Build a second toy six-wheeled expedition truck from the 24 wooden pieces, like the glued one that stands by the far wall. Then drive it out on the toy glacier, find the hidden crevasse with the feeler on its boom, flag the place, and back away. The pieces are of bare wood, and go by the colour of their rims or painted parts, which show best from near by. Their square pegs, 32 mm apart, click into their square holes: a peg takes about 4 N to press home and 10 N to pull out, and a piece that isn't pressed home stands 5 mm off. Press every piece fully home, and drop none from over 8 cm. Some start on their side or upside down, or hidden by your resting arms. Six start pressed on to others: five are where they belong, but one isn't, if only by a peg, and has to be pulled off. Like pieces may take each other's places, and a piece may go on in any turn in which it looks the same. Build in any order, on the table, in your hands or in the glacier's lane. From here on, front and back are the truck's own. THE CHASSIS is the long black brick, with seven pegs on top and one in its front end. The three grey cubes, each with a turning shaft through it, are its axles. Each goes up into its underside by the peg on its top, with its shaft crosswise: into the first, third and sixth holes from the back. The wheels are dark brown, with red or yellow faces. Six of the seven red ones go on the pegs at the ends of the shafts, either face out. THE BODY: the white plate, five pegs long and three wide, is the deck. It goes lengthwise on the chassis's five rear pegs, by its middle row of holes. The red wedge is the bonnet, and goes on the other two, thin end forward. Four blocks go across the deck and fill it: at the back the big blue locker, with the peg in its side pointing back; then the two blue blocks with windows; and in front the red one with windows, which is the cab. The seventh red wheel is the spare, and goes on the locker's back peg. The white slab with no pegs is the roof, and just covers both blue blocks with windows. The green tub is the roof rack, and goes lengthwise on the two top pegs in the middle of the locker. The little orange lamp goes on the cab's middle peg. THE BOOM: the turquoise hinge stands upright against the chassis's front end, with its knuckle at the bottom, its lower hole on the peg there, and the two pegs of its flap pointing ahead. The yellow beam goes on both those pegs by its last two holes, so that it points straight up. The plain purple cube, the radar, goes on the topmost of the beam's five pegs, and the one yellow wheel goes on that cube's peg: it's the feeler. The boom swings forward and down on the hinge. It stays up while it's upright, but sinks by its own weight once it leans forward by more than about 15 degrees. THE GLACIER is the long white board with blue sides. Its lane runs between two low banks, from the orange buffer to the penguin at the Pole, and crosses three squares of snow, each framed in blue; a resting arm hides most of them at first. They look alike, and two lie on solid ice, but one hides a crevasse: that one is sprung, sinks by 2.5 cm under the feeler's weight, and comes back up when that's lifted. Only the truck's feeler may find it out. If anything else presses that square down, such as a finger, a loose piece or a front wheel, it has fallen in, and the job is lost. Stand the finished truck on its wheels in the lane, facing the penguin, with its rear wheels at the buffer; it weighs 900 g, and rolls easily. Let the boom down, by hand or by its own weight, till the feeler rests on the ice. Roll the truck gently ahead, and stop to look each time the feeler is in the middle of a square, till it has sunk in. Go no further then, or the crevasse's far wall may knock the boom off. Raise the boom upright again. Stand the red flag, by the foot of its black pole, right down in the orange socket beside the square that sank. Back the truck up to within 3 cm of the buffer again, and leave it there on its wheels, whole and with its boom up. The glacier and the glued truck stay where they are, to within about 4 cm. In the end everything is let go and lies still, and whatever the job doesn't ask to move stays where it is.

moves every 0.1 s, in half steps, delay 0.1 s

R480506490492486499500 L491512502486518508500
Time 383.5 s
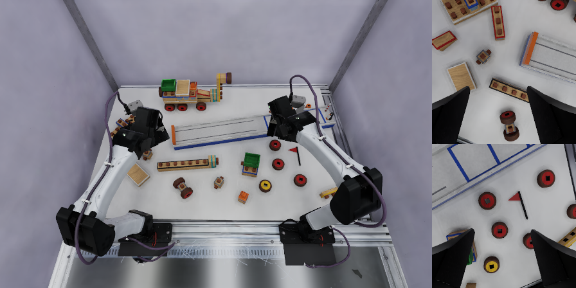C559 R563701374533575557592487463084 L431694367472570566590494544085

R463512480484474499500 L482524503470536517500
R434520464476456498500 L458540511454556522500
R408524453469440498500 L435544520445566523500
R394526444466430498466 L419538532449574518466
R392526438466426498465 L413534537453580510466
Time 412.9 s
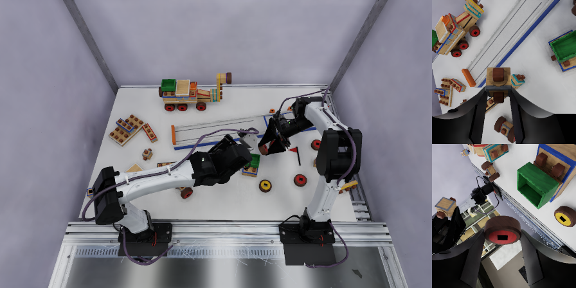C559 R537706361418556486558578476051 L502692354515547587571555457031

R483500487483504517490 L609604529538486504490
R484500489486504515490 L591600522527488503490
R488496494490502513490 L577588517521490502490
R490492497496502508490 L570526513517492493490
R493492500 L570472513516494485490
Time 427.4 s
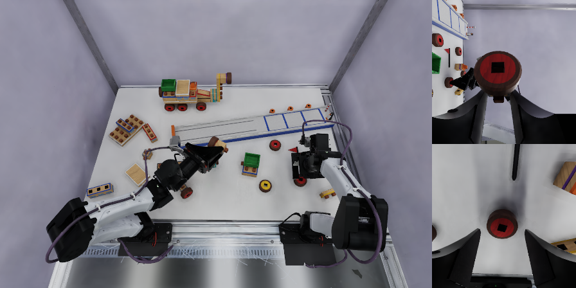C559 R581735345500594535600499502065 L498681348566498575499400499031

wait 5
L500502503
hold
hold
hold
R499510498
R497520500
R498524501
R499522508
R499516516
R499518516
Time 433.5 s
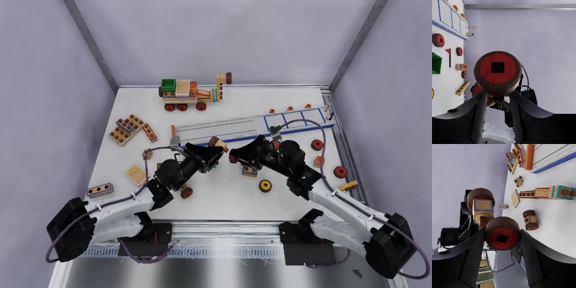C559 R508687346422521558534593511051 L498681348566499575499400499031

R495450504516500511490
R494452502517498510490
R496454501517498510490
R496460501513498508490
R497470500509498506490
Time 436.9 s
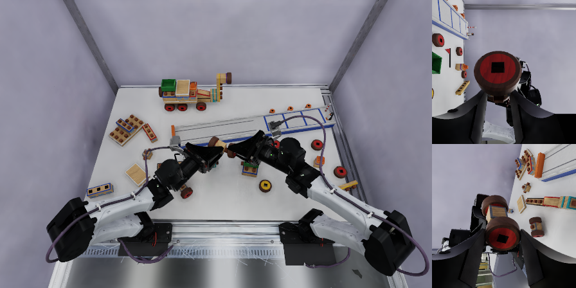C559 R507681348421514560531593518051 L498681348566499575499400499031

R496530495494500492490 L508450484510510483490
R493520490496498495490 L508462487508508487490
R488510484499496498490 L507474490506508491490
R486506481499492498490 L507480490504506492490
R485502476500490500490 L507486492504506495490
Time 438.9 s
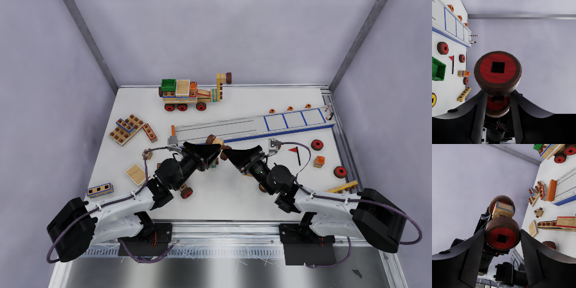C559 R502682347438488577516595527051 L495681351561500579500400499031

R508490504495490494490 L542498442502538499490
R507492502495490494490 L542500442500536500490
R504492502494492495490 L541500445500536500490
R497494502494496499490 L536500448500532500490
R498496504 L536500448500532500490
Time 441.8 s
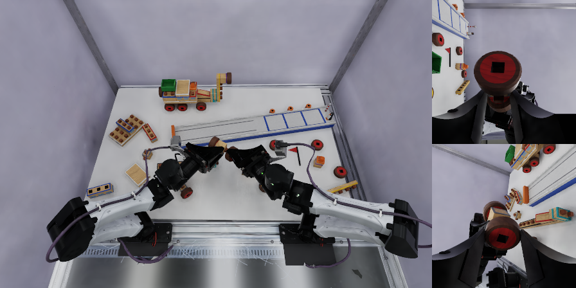C559 R508680344453511588540591510051 L498681348566499575499400499031

R503494500
R503492500
R500492500
R500494500
R500496500
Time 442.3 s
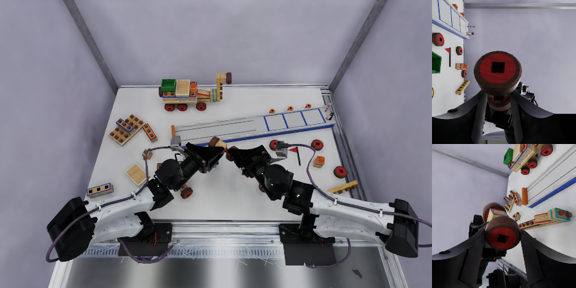C559 R508680344455511589539592508051 L498681348566499575499400499031

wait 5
R496500498
R492498496502502499490
R487498500
R485498504
R485498506501500502490 L506500491500506500490
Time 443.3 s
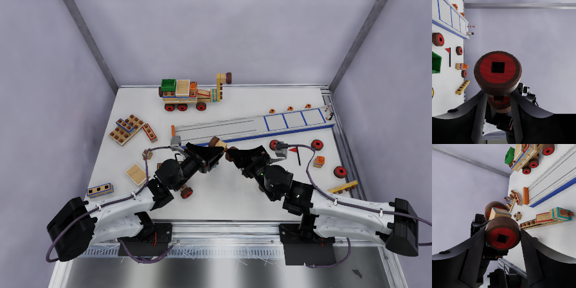C559 R507679343455511588539592509051 L498681348566499575499400499031

R485492504 L513500483500512500490
R490500500501498502490 L513492483500512497490
R493510500499498498490 L509484486502510493490
R494522499498498494490 L506474488506508491490
R494530499497498492490 L506464488506508488490
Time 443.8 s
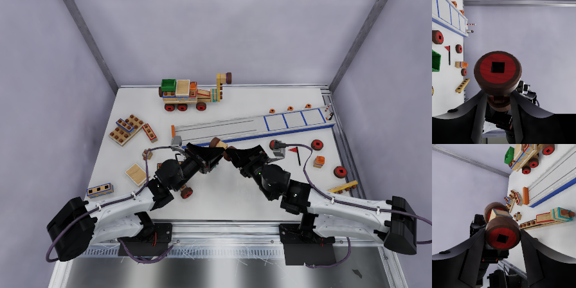C559 R506679344455511589539591509051 L499681347567499574499400499031

R496536498496498488490 L506458488506508485490
R496544498495498486490 L505450486510508483490
R500534503497500490490 L506462485508508487490
R503522510498502494490 L509474486504510492490
R507520512499504496490 L510482483502510493490
R508516514499506496490 L511486482502512496490
R508516514499506496490 L513486480502512496490
R510516513499508496490 L512488479502512496490
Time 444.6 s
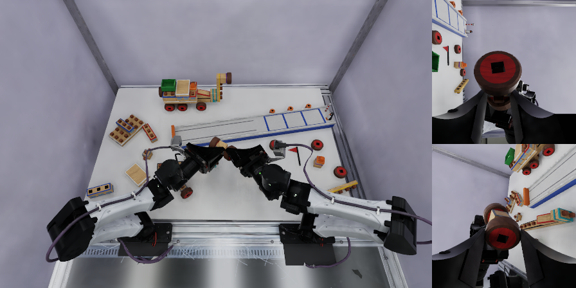C559 R506679344455511589539592509051 L498680347567498574499400498031

R506520515504498502490 L513488480502512496490
R504522515509488508490 L513488480502512496490
R499526516512478516490 L513488480502512496490
R497526512515474516490 L515490479502514496490
R494528509515472516490 L515490479502514496490
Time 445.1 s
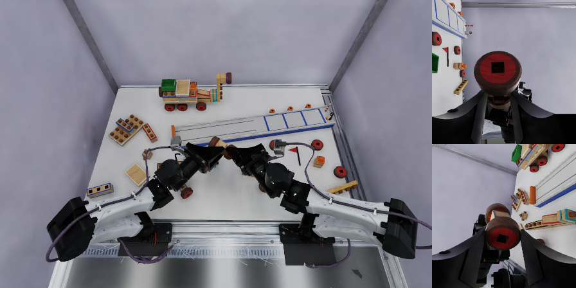C559 R506679345449504586531594514051 L498680347567497575498400498031

R493528508515470516490 L515490479502514496490
R490524507516470518490 L518496477499516498490
R488520504516470518490 L520502473500518500490
R491518502512478513490 L520502473498518501490
R495516496508484507490 L523504468498520501490
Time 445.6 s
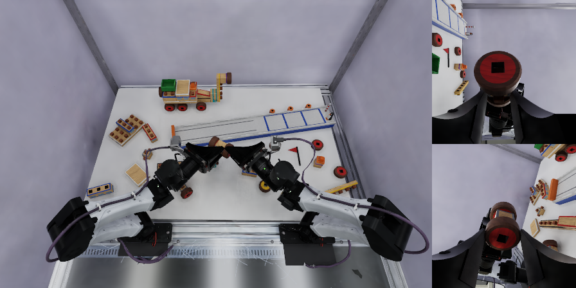C559 R504680347435489575514596526051 L498681348566498575499400498031

R497510492505490504490 L529502461497526500490
R498510494503494500490 L532502459497528500490
R498506491499502496490 L532500459497528500490
R497504490494508489490 L532500459497528500490
R500504493494510489490 L530502460497528500490
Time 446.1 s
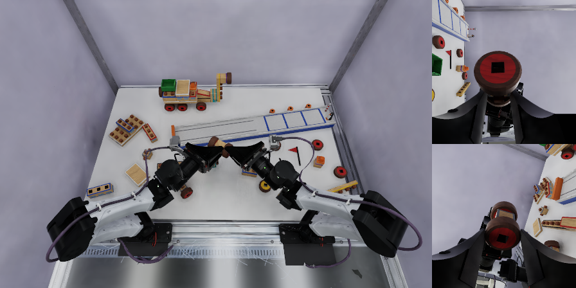C559 R504681348434487574512595528051 L498681348565498576500400498031

R498506494496506491490 L529500461497526500490
R496506501497502492490 L527502465497524500490
R494506502 L523502468498522501490
R493506500 L523502468498522501490
R493506500 L523502468498522501490
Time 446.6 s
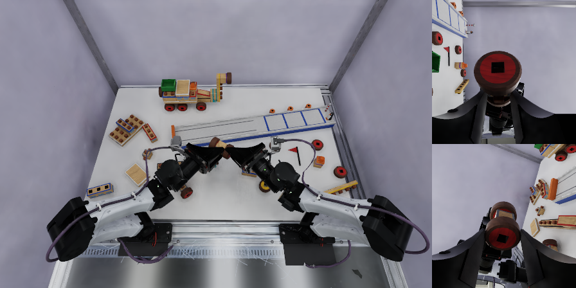C559 R504680347436490576515596525051 L498681347567498574499400498031

R493508500 L523502468498522501490
R493506500 L523504468498522501490
R497506500 L517502475498518501490
R499504498500500497490 L511502482500514500490
R500504497 L508502487500512500490
R503504498 L503502490500508500490
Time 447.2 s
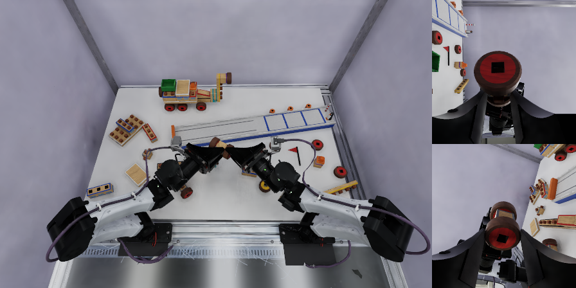C559 R504680346436490576515596525051 L498681347567498574499400499031

R505504496 L499502496500506500490
R508504497500500500490 L496502501500502500490
R508504497 L492502506500500500490
R506504498 L490502507
R506504498 L490502507
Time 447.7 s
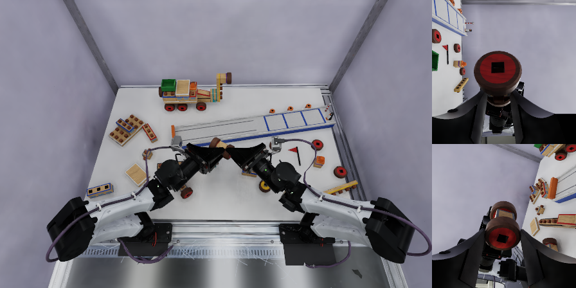C559 R505680346435491576516596525051 L499680346568498573498400498031

R506504498 L492502506
R506504498 L492504506
R504504499 L492502506
R504504499 L492502506
R504504499 L492504506
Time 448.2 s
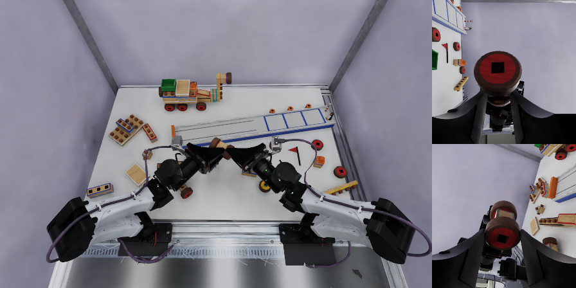C559 R505680346435491576516596525051 L499680346569497572498400498031

R504504499 L492504506
R504506499 L492504506498494501490
R506504501 L493502508498494501490
R504502502 L492500509500492500490
R505502504 L493500510500492500490
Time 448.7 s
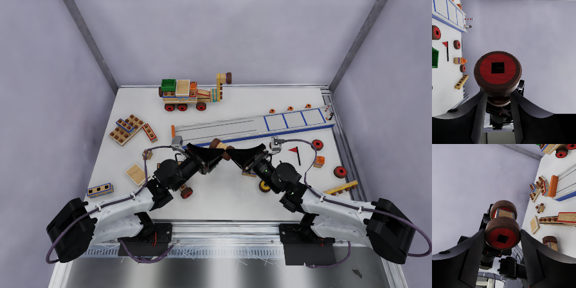C559 R505680345434491575515596525051 L499681346570498571498400498031

R505502504 L493500510500492500490
R502500503 L496500505500496500490
R500500500500500500490 L500500500500500500490
R500500500500500500515
R500500500500500500515
R501500502500500500514
R498504501 L501500504
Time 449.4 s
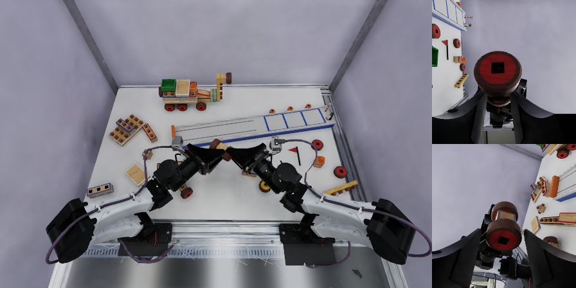C559 R505679345434490575514595526064 L499681345571498570498400498031

R497510502 L500500507
R497510502 L500500507
R497510502 L499500506
R520510487 L499500506
R545510474 L499500506
R543508473 L495508496506508518490
R526506481 L488514487512520536490
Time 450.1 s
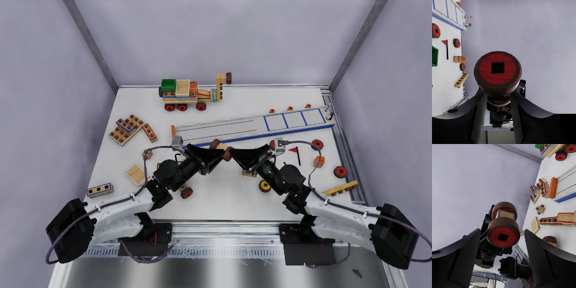C559 R509679344436488576513595527065 L499681345571498570499400498031

R511534482489496486500 L481514477533532555490
R515566476478496474500 L481502464552544566490
R536548461479496475500 L492504456570554570490
R554516448485496484500 L499520451576560573490
R549490449495496494500 L503534450581564569490
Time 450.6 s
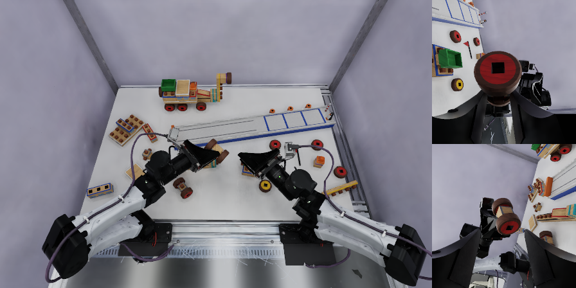C559 R516678339436491577516596525065 L494683344579507560526406476031

R539474456500496500500 L503536453585566564490
R520484473 L507532460590568555490
R506492485496496495500 L509530466594570550490
R500492493496496495500 L517530473599570539490
R497488492 L522528479601570529490
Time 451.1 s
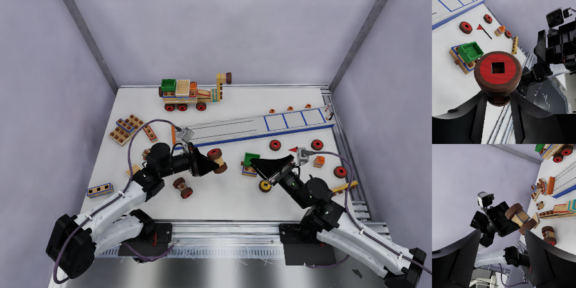C559 R523676333437489577514596526065 L494692338592516535538441429031

R497482492 L532532489602566517490
R497480492 L540530497605562507490
R497480492 L550544503596554496490
R498490494 L556562501589548489490
R498500497 L545600484562536489490
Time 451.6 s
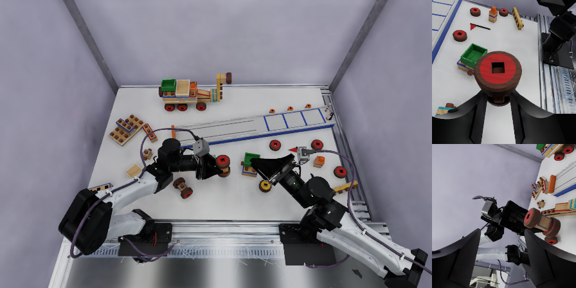C559 R523673332436489576514596526065 L500704339598518512514487402031

R497506500 L536618471544528489490
L517602463527520490490
L504580465518514491490
L500546473512510493490
L500532480506510495490
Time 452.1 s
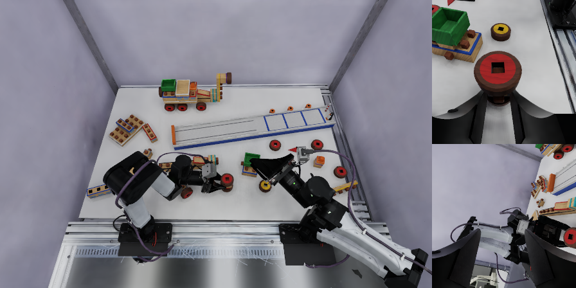C559 R523674332435490575515596525065 L502733334598521502503496400031

L504512485506510495490
L504504485505508496490
L502500486503508498490
L501500484502508499490
L501502484502508499490
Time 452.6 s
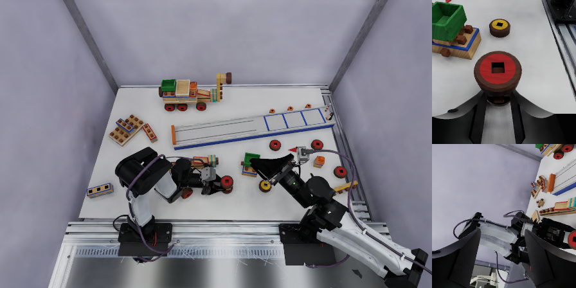C559 R523674332435490575515596525065 L503735334598519502502499400031

L501502484502508499490
L500502483500508500490
L499500486500506500490
L500500490
L501500494
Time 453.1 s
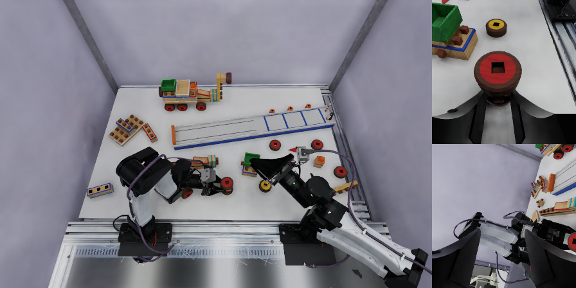C559 R523674332435490575515596525065 L503735333598519500500499400031

hold
hold
hold
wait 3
L498500501500500500516
L498500501500500500516
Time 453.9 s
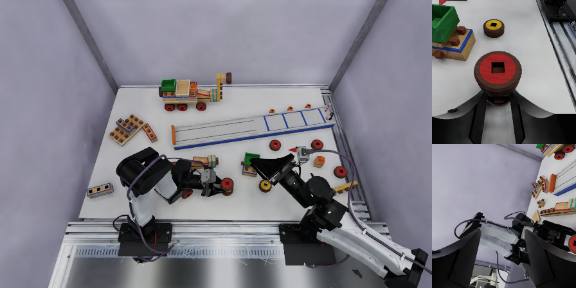C559 R523673332435489575514596526065 L503735332598519499499500400031

L498500501500500500516
hold
hold
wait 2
L480494487492504506500
L461488474484506512500
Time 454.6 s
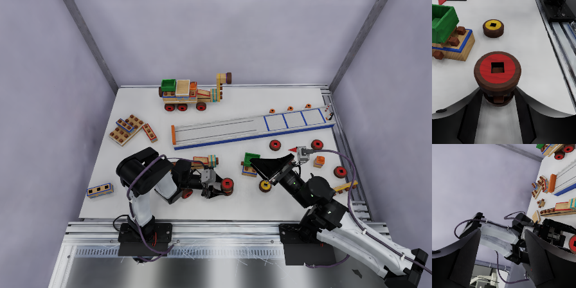C559 R523673332435489575514596526065 L503735332598519498498499400046

L441470471479506515500
L431458477476502515500
L428470496458490524500
L427484512441480531500
L433494530421466538500
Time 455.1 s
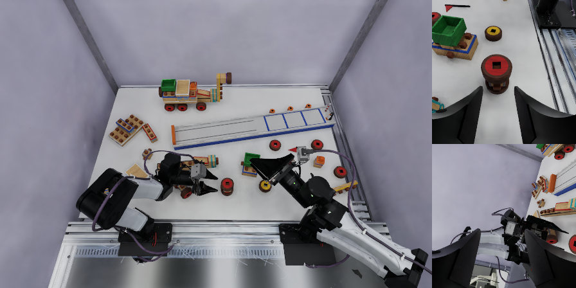C559 R523673332435489575514596526065 L493724331598522499500494400046

L437494539413454540500
L439502528405446540510
L438508521399440542510
L438512514399436542507
L437510512402432543500
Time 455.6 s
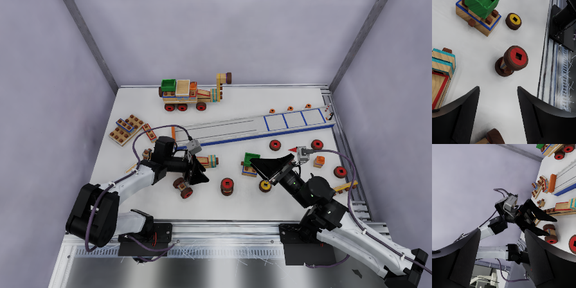C559 R523673332435489575514596526065 L484719340590542510530457415056

L436512505405430546500
L434516499405428546500
L434516494406426547500
L433516490410424549500
L430516487414424551500
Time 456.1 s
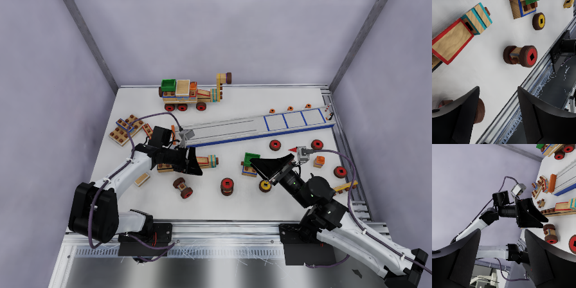C559 R523673332435489575514596526065 L475718343573567515567436461056

L430512482416422555500
L426512480420420557500
L426512478422420560500
L425512476429420562500
L424512474432420566500
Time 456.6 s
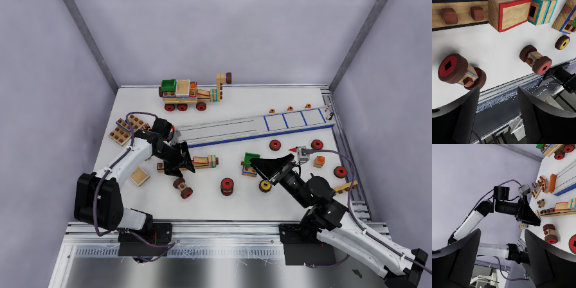C559 R523673332435489575514596526065 L465719342546589505587454519056

L429516478442424566500
L433518480449428565500
L451528477461448551500
L467532472471466539500
L478524477482482526500
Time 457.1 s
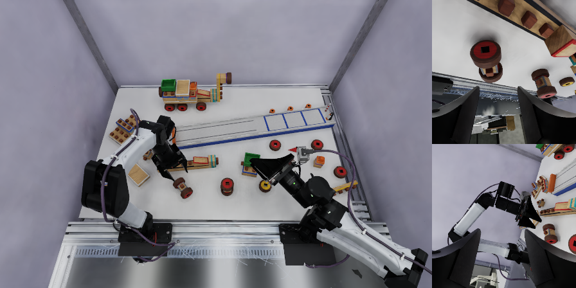C559 R523674332435490575514596526065 L457723341518598491580490559056

L482518479486490518500
L483514480486494515500
L483512480488494514500
L484512482488496514500
L484512482488496514500
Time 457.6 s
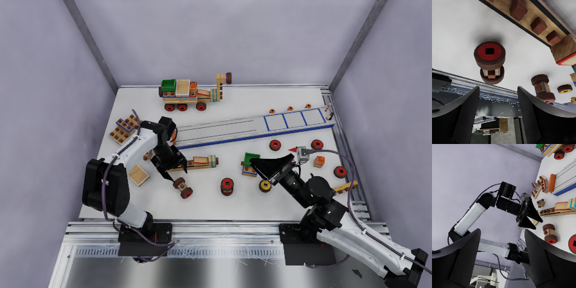C559 R523674332435490575514596526065 L456724341515598490577495564056

L486510481488498511500
L488506484492498509500
L493502488494500505500
L498500494
hold
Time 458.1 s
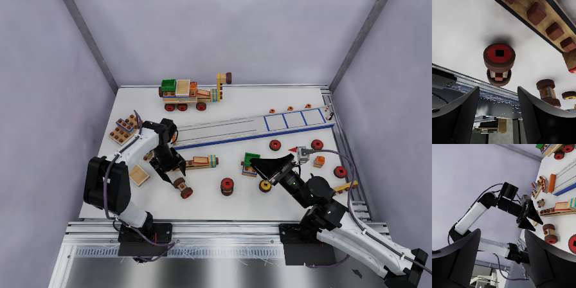C559 R523674332435490575514596526065 L454725339510598485576502565056

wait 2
L501498504
L501498504
L501498504
L502498503
L502498503
L501498504
L501498504
L501498504
L501498504
hold
L501498504
hold
L508516497505500496500
L514532489506502495500
L513534488506502495500
L514538482
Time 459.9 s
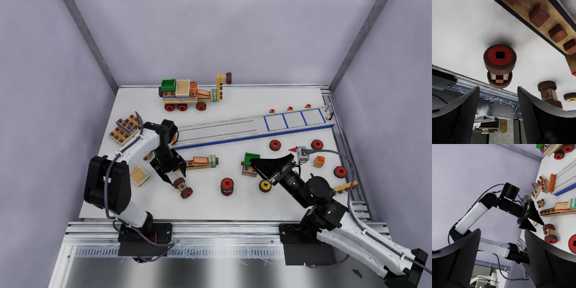C559 R523674332435490575514596526065 L455728338509598485577503564056

L517530490506498495500
L517530490506496495500
L517526490505496496500
L516522491504496495500
L512516493504496495500
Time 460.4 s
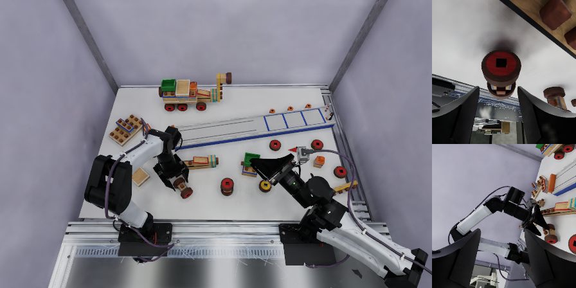C559 R523674332435490575514596526065 L456733335509598485578502562056

L511516492502496496500
L512518489502496496500
L512520486
L509520486
L507514490
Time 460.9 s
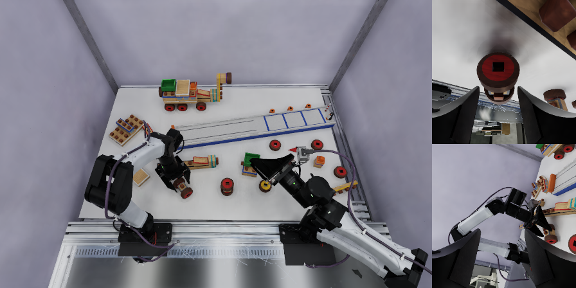C559 R523674332435490575514596526065 L458736335510599486578501562056

L507508492
L505506494
L506506491
L504504492
L505500496
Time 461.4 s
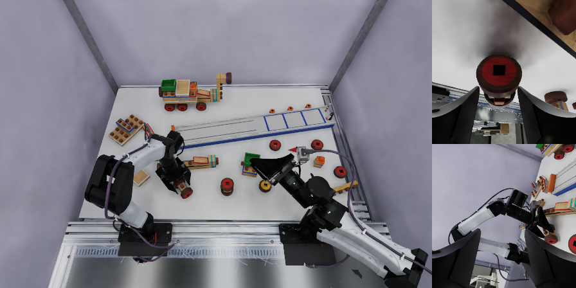C559 R523674332435490575514596526065 L458738334510598486577501563056

L504496502
L501496502
L500498500500500500488
L500500500498500501488
L499500498498500501491
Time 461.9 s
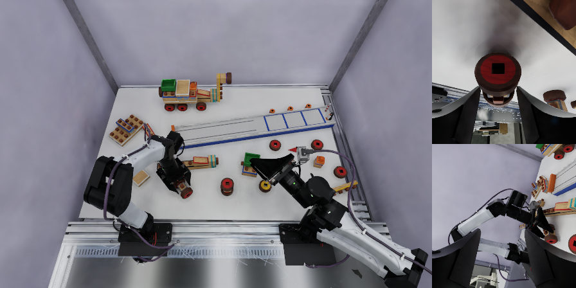C559 R523674332435490575514596526065 L459737334511598487577499564049

hold
hold
hold
L497500500498500501460
L499500498498500501460
L499500498498500501469
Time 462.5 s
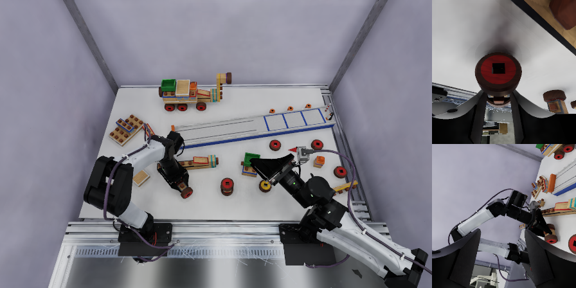C559 R523674332435490575514596526065 L459737334511598487577499564031

L497500500498500501470
L497500500498500501470
L497500500500500500470
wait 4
L505478496499506496490
L509456496498512491490
L532448509516534471490
L554442530533552451490
L566450536551568435490
